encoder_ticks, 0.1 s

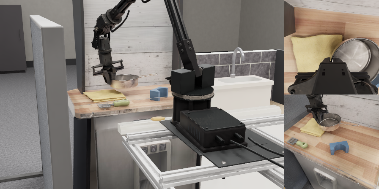R joints 20 28 6 -8 60 22, 341 118 50, 4 -15 -99, 10 -98 15, 5. Camera -677 332 273, 92 -29 -25, -30 -95 0
2281,2365,2122,1958,2727,2294,5

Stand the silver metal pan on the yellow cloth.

2369,2397,2077,1965,2743,2354,0
